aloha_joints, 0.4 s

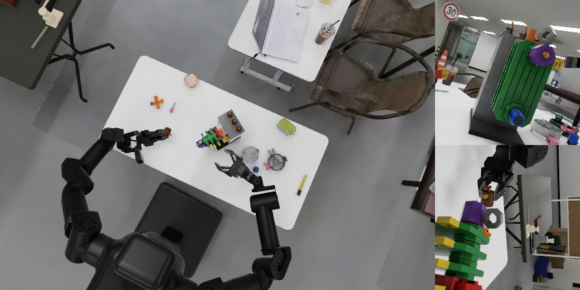R joints -41 -47 62 -87 -47 -2 44, 479 -64 213, 16 95 -29, 99 -17 0, 68. L joints -23 47 -48 -50 -43 -56 38, 462 251 118, 65 -76 2, -26 -24 -94, 33. Camera 423 -72 1383, 9 4 -100, 45 -89 0
[-0.407, 0.826, -0.846, -0.865, -0.754, -0.979, 0.667, 0.31, -0.720, -0.819, 1.087, -1.517, -0.822, -0.042, 0.774, 0.64]

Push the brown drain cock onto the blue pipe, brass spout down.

[-0.409, 0.870, -0.850, -1.018, -0.907, -0.851, 0.668, 0.21, -0.720, -0.819, 1.087, -1.517, -0.822, -0.042, 0.774, 0.64]
